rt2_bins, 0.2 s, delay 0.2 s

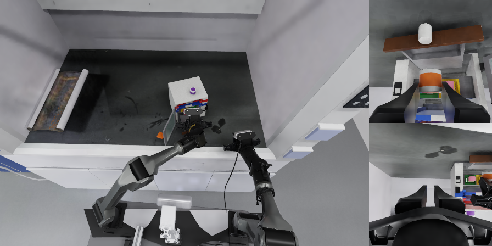R 351 -256 112, 86 22 -47, -25 97 -1, 12. L 440 -59 80, 76 9 -64, -12 99 0, 29. Camera -86 -37 940, 51 2 -86, 6 -100 1

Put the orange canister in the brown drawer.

0 128 128 128 128 128 128 223 128 129 119 128 128 128 255
